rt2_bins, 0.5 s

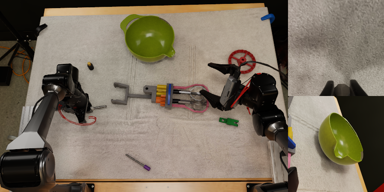R 338 -127 167, 59 77 -25, 61 -21 76, 88. L 292 278 42, 3 -17 -99, 97 23 -1, 14. Camera -33 17 968, 37 6 -93, 0 -100 -7

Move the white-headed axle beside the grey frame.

0 128 128 128 128 128 128 30 132 137 116 127 127 143 255
